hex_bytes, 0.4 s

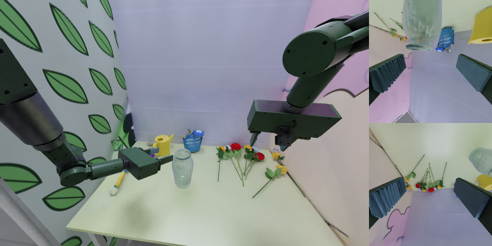R 257 221 327, 11 91 41, -96 0 27, 79. L -91 340 424, 66 30 69, -74 10 67, 86. Base. Camera 557, 0 42 91, 100 0 0

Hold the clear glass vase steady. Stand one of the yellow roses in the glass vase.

54C73FC137BF8F483160484079E83859C9B02DC006803803802
